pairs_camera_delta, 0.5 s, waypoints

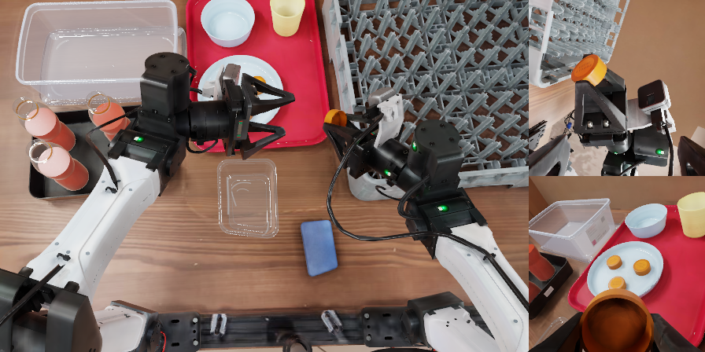R 124 -86 746, -64 -56 52, 76 -43 48, 39. L 26 -93 680, 96 -10 26, 15 -61 -78, 69. Camera 890, 0 -30 -95

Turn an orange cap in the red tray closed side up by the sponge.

R: position x=-24 y=+10 z=-66 rotation rx=+14.1 ry=-28.1 rz=-1.4 grip=-4 | L: position x=+4 y=-6 z=-5 rotation rx=-1.9 ry=+1.7 rz=-1.3 grip=-1
